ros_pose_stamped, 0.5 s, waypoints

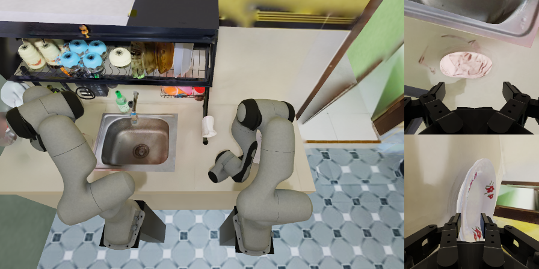R 386 -328 70, 59 -67 -46, 32 -34 89, 30. L 393 742 127, 1 -2 -100, -96 -29 0, 85. Camera -172 -46 1312, 49 0 -87, 4 -100 2
right_pose: {position: {x: 0.3862, y: -0.3278, z: 0.0698}, orientation: {x: 0.798, y: 0.308, z: 0.180, w: 0.487}}
right_gripper: {position: 0.0302}
left_pose: {position: {x: 0.3927, y: 0.7423, z: 0.1265}, orientation: {x: 0.802, y: -0.598, z: 0.010, w: 0.005}}
left_gripper: {position: 0.0849}

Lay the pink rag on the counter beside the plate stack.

right_pose: {position: {x: 0.3635, y: -0.3096, z: 0.1272}, orientation: {x: 0.802, y: 0.296, z: 0.175, w: 0.489}}
right_gripper: {position: 0.0596}
left_pose: {position: {x: 0.4003, y: 0.7453, z: 0.1009}, orientation: {x: 0.918, y: -0.398, z: -0.002, w: 0.002}}
